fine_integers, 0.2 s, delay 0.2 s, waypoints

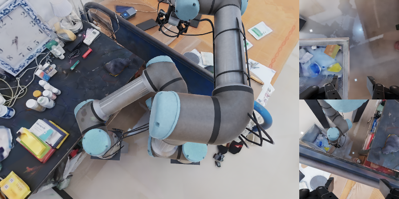R 536 -83 1000, -4 13 -99, 25 96 12, 88. L 366 -157 369, 10 -12 -99, 79 61 1, 60. Camera -32 -13 1698, 30 1 -95, 5 -100 1
53613,-8284,99998,-3856,-30552,-1933,8751,36614,-15723,36921,13183,26940,-947,6008

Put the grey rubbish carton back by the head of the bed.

done
